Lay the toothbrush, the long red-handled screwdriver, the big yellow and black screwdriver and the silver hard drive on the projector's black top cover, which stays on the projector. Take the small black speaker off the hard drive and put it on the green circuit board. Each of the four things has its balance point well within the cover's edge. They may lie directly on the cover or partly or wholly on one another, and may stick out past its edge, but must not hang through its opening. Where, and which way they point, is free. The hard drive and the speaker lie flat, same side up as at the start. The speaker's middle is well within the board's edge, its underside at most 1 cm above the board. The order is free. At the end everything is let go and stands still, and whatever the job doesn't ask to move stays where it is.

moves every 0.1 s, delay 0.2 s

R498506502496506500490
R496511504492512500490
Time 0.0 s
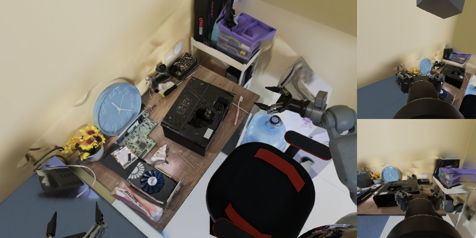C558 R581703409423526558561503579101e656715281 L433667288476527593597503524101e471675135

R490514504489517500478
R489514505487520500484e542460501
R489525502485521497475e543453511
R488531501483522497483e524465521
R488529501483522498475e504482529
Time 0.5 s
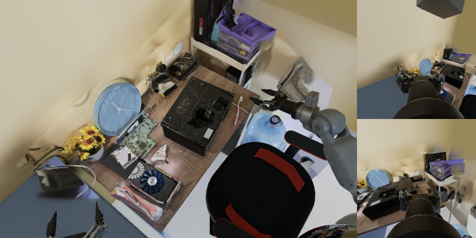C558 R580708414440535572580515559077e659711281 L433667288476527593597503524101e471675135

R488524502484522498483
R488518503485521499475
R485514503486520500483e466513538
R486520506487520500483e464509538
R486529506487520500491
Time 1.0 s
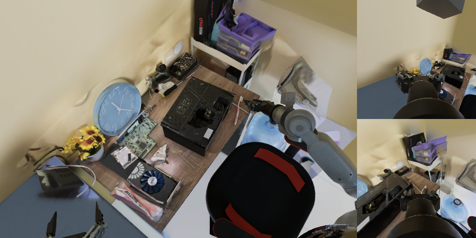C558 R577722415473559576596524516043e656708294 L433667288476527593597503524101e471675135

R486537504487520500495
R487539503487520500500e460506527
R491532502489515500500e477495524
R496522503493510500500
R498510502497505500500
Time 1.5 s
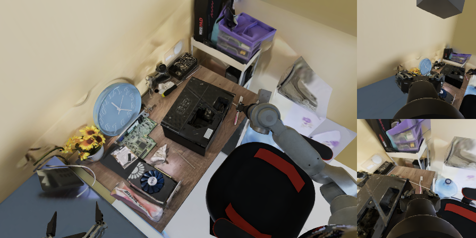C558 R572739416499576565594523475030e637714309 L433667288476527593597503524101e471675135

R498504500e498497504
Re502496503
hold
hold
hold
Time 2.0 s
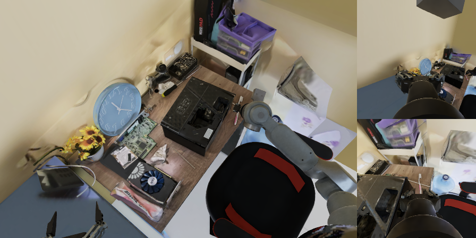C558 R572743416503578562592521468030e634712313 L433667288476527593597503524101e471675135

R501503501
R502505502
R504507502e510491504
R503506501e511488506
R503505502
R501506501
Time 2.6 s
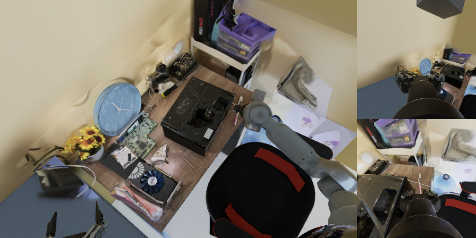C558 R572744417503578562592522468030e635711313 L433667288476527593597503524101e471675135

R503508501
R504509501e507494502
R503509500e507492503
R503507501
R500506500
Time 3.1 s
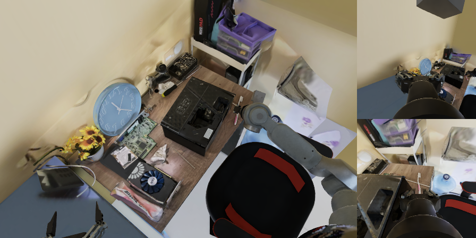C558 R573747417503578562592522468030e638709314 L433667288476527593597503524101e471675135

R501506500
R501507499
R501507499e505494503
R500507499e505493504
R501505500
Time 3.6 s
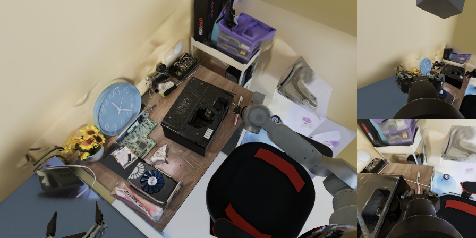C558 R573750418503578562592522468030e639708314 L433667288476527593597503524101e471675135

R501506499
R500500500
R500500500500500500500
hold
hold
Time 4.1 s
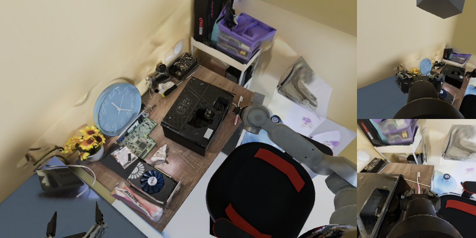C558 R573750418503578562592522468030e640706315 L433667288476527593597503524101e471675135

R501501499500500500470
R501500499500500500470
R500500499500500500480
R500500500500500500492
R500500500500500500492
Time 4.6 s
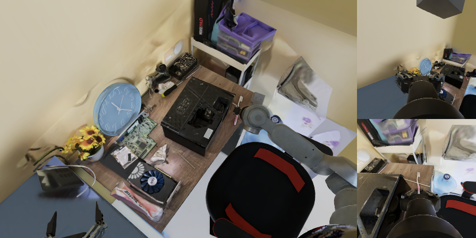C558 R573750418503578563592522469008e640706315 L433667288476527593597503524101e471675135

R500500500500500500492
R501488500
R501477499
R501457501
R501447501
R501440503e504476518
R501440502e511460523
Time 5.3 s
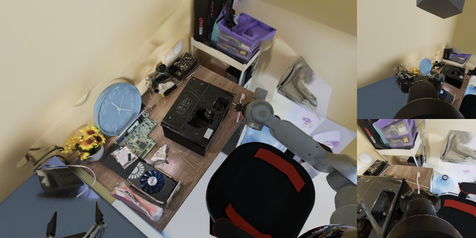C558 R574741417503579562592521468009e641703317 L433667288476527593597503524101e471675135

R495450504502496500492
R488461506502491500492
R482478504500480500492e515473505
R481485506501472500492e527466500
R484493508501471499492
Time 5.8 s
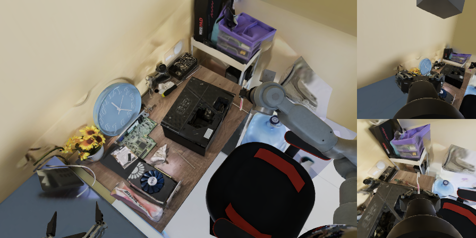C558 R570718418495578562595523479009e644690324 L433667288476527593597503524101e471675135

R478498506500470499492
R477499507500470500492e521427508
R480498509500471499492
R480499509500467499492e499383515
R480499511500462499492e480380517
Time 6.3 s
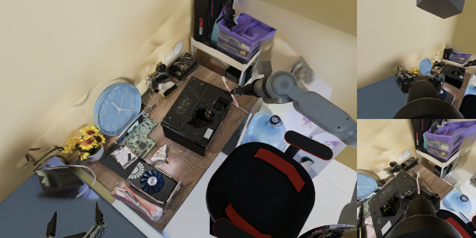C558 R556715420465577552593523528009e653671326 L433667288476527593597503524101e471675135

R486499514500458498492e467395519
R491496517501454497492e453412523
R502495519501458496492e449431522
R507497517501462495492e445449521
R512504513501474495492e456466516
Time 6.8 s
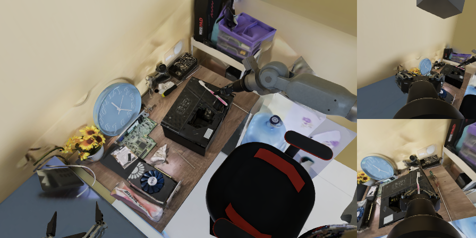C558 R538718421443575532571526566009e646644334 L433667288476527593597503524101e471675135

R514511511501486495492e470481510
R511507511501498497521
R502500503500501499521
R500498501500500500518
R500498500500500500506e496494500
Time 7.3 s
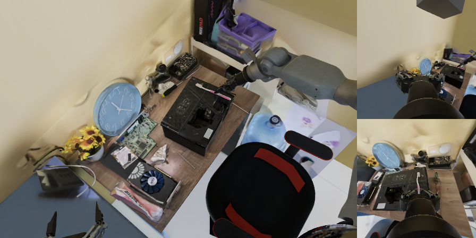C558 R540720424439578516551522583017e633633339 L433667288476527593597503524101e471675135

Re496494500
R500498501
hold
hold
hold
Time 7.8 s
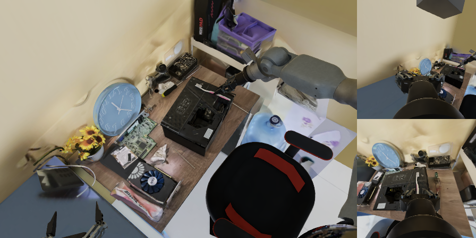C558 R540720424439578516551523583029e632631339 L433667288476527593597503524101e471675135

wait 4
R501488501
R501477501
R511478518502502499500
R522487534503505498500
R531496546503507497500e482499507
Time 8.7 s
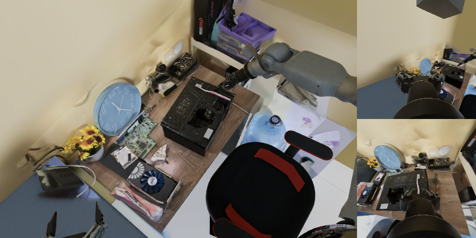C558 R540715425440578517551522583029e631630339 L433667288476527593597503524101e471675135

R533501549503507497500e477503509
R529514541503506496500
R523524531502506497500
R510543512501503499500
R503554502
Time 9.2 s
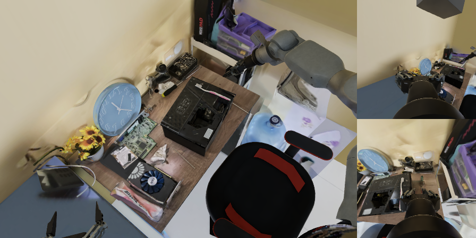C558 R553715445445579526560515579029e624632342 L433667288476527593597503524101e471675135

R499560494
R498557494
R498541496
R500529497
R500513500
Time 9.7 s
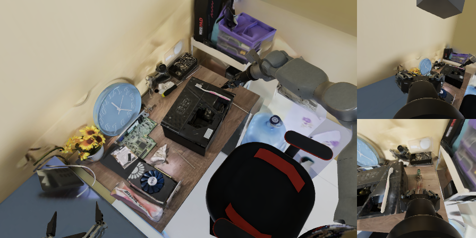C558 R554739446446579528561514578029e620643345 L433667288476527593597503524101e471675135

R500506499
hold
hold
R495506502
R490512503
R489514503
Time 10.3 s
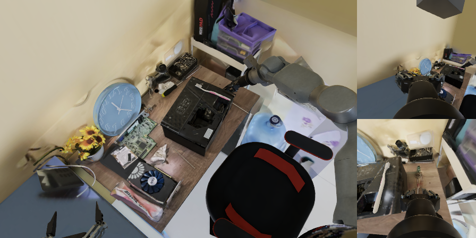C558 R553744446446579528561514578029e618646346 L433667288476527593597503524101e471675135

R492512504
R493510505
R493509504
R496507503499500500471
R500504501499500500471
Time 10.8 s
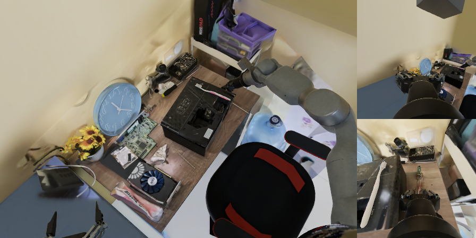C558 R548749448446579528561514578029e612651347 L433667288476527593597503524101e471675135

R502503501500500499481
R502502500500500499489
R502502499500500500489
R502502499500500500489
R502502499
R501502499
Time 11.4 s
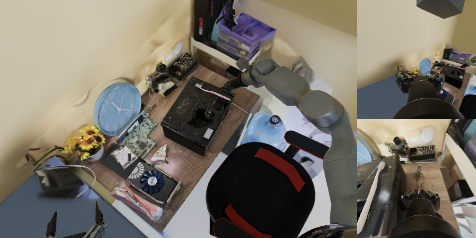C558 R547750449446579528561515578011e610653347 L433667288476527593597503524101e471675135

R501502499
hold
R502489500
R502476501
R501455504
R500443505
R501436506
R501437505
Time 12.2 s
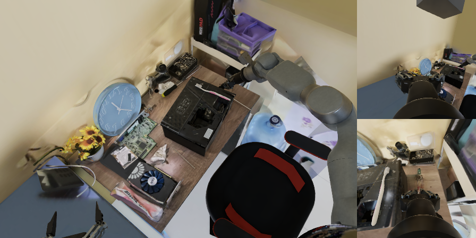C558 R549740449447580527561514578011e613647347 L433667288476527593597503524101e471675135

R498444498
R494453490
R485471471500496501490
R478484457500492501490
R473494445499491501490
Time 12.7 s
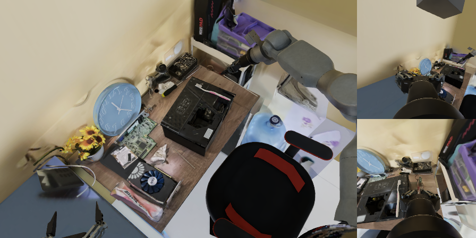C558 R549714447447580528561514578011e619632343 L433667288476527593597503524101e471675135

R471496443500492501490
R472499446499492501490
R474500450499492501490
R483508469500495501490
R490515483e498496499
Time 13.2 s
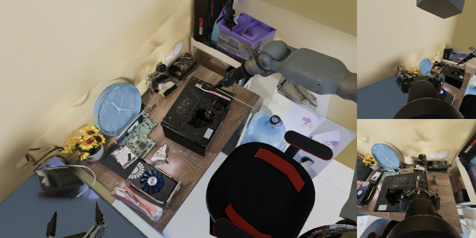C558 R538713423444580520551514585011e631625338 L433667288476527593597503524101e471675135

R497520494e492497502
R500521497
R499509500500500500515
R499502499500500500515
R499499500500500500513
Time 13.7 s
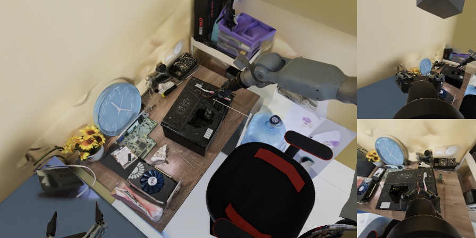C558 R534720417443580519548514586012e631624337 L433667288476527593597503524101e471675135

R499499500500500500505e495494500
Re495494500
R499498501
R499498500
hold
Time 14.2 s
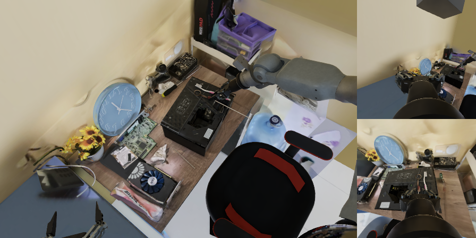C558 R534721417443580519548514586026e629623338 L433667288476527593597503524101e471675135

hold
hold
hold
hold
hold
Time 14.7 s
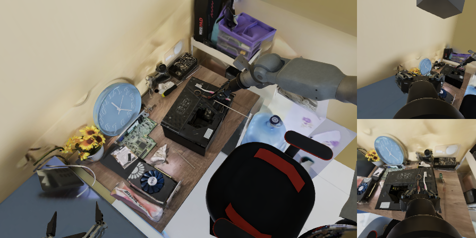C558 R534721417443580519549514586026e630623337 L433667288476527593597503524101e471675135

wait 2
R500488500
R500476501
R489474507498510504500
R479480513495521507500
R469492514493528509500e489500504
R464500516492533510500e482502508
R463505515492534510506
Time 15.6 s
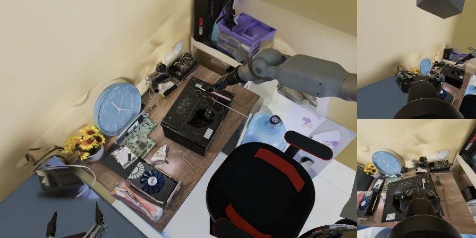C558 R529711421442576528564522573026e629621337 L433667288476527593597503524101e471675135

R463504515492534510506
R462504516492533510507
R461503517492534511500e468533517
R463503519492535511500e469556519
R461504517490535512500
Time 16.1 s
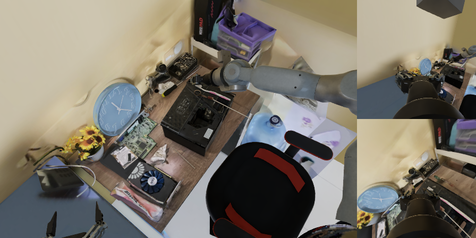C558 R511711431454572552588544518033e615625342 L433667288476527593597503524101e471675135

R460505517490535513505
R463505519491536513505
R471515518492532511505
R476520517493529509500
R487535516496517504500
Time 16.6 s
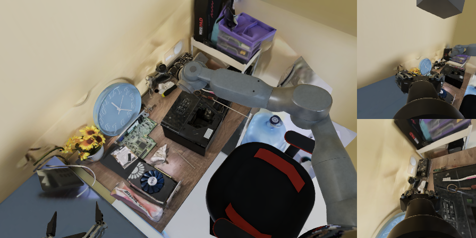C558 R492712439476573564569559459038e590648347 L433667288476527593597503524101e471675135

R491545513498506501500e466540487
R501554512e479544488
R499558504497502501500
R501544503
R503530503
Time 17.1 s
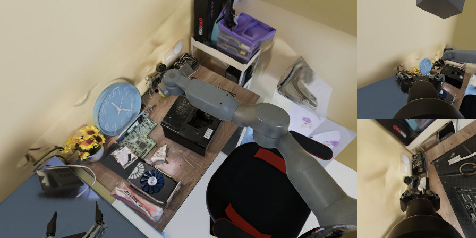C558 R484730445484574565557561444039e568663341 L433667288476527593597503524101e471675135

R503515503e495514495
R502507501e499511497
R500505498
R501503499
R502503499
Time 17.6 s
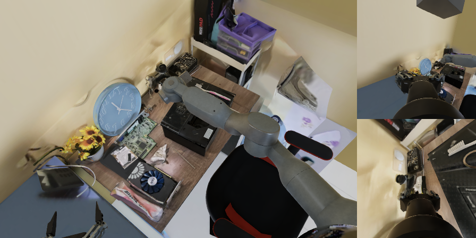C558 R484739447485575565556560443039e563670338 L433667288476527593597503524101e471675135

R502503499
R501502500
hold
hold
hold
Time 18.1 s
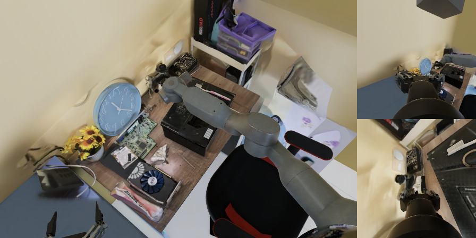C558 R485740446485575564556560443039e563671338 L433667288476527593597503524101e471675135

hold
R502508498501500499500
R504514496501501497500
R504519496500501497500
R501517499
R502514501
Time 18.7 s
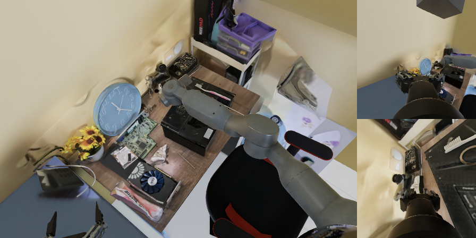C558 R485744445487575565557559443039e563672337 L433667288476527593597503524101e471675135

R502511502
R501507501500501500493
R501506500500501500493
R502505501500500500487
R501505500500500500491
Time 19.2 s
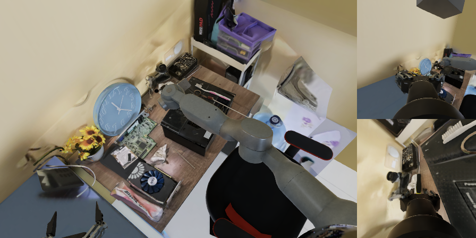C558 R485749445488575565557559443036e559674334 L433667288476527593597503524101e471675135

R501504500500500500479
R501503500500501500483
R501502500500501500485
R502503499499500500485
R502503499499500500485
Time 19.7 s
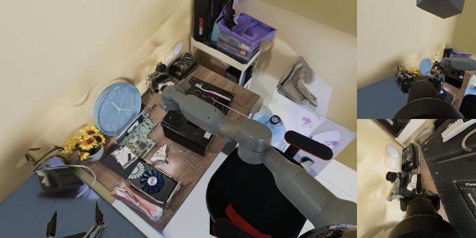C558 R485750446488574566557560444026e558674334 L433667288476527593597503524101e471675135

R502502499
R501502499
R501502499
R501502499
R501502499
R501502499
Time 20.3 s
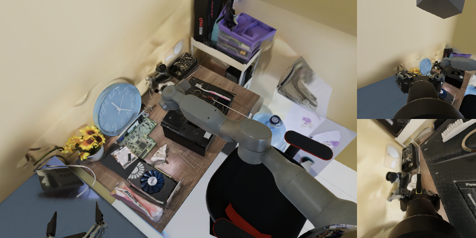C558 R485750446488574566557560443026e558674334 L433667288476527593597503524101e471675135

R499490501
R497478503
R495460503
R494447503
R494439499
R494436494e519483512
R498440488502497500490e525487513
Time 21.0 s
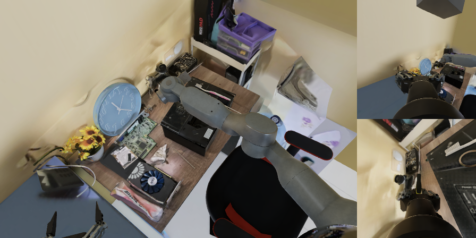C558 R486737445489576564557557441026e562669337 L433667288476527593597503524101e471675135

R499447481501497501490
R512464472500491496490
R520478463499485493490
R528490458498483491490
R527494454497482491490
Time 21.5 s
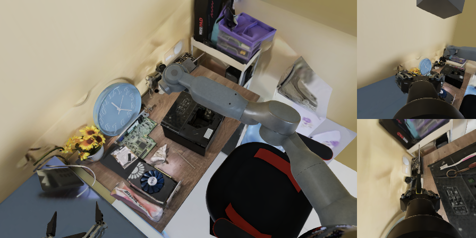C558 R491717435488578562564554445026e578663344 L433667288476527593597503524101e471675135

R527496454497482491490
R528496456497484491490
R519501468499488494490
R510504480500492497490
R504510491500496499490
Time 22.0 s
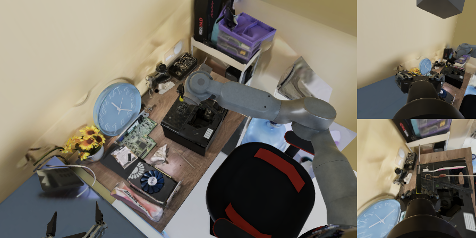C558 R507717414486584552584538461026e602662347 L433667288476527593597503524101e471675135

R500514497
R498506501501499500517
R499497501501500500517e501491501
R499495501501500500515e501490501
R499494504502500500505
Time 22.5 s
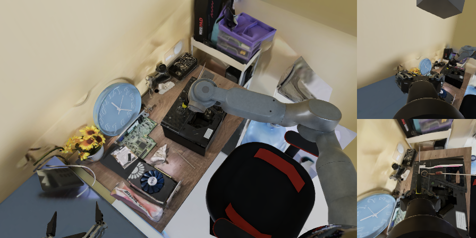C558 R508722410485585550587535465032e606663347 L433667288476527593597503524101e471675135

R499496503
R499495503
R499495502
R499496501
R499498501
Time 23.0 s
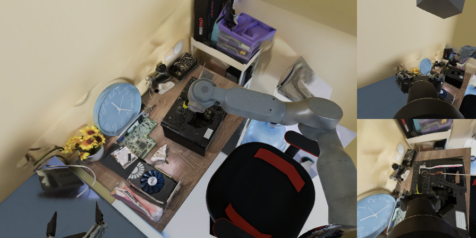C558 R508721410486585551587535465042e606661347 L433667288476527593597503524101e471675135

hold
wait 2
R501490498 L505506509497500499492
R501480496 L510512519494501499492
R508470498 L522522534490503498479e451463523
R515467501 L526528542487503498484e437454539
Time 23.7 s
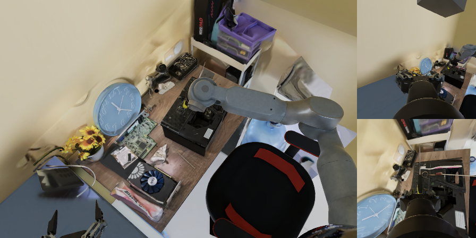C558 R509718410486585551587535466042e607660347 L434668290475529592597503525098e466672138

R533475511 L530532549485504498472
R545484516 L528533551485503497480
R553489520 L523539550484503497474
R550488519 L518542549484503497483
R543489517 L511545547483503497483
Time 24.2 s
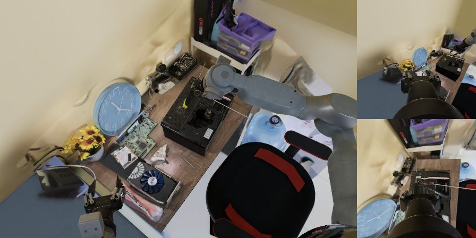C558 R524707414486585551587535466042e618656346 L447683312481552584598503520063e437653164

R538491514 L506547546482503497491
R526494509 L501550544481502497489
R519495507 L497551544482501497492
R507497502 L494550539483501497490e504477572
R502498501 L493548534484501497493e511477567
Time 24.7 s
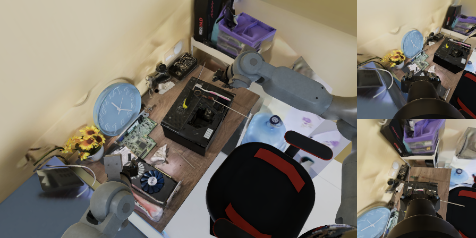C558 R542703421486585551587536466042e632654342 L454707335490576564599503512040e424641205

L486548527491500499500
L484552522
L486543510e505502521
L492526506e506491516
L494509504
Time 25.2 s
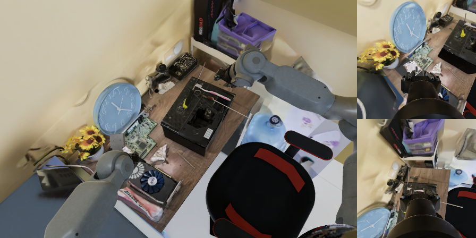C558 R544702422486585551587536466042e633654341 L451732349494586550600501510032e427638231

L497505500
hold
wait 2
L497507505
L495513509
L495516508
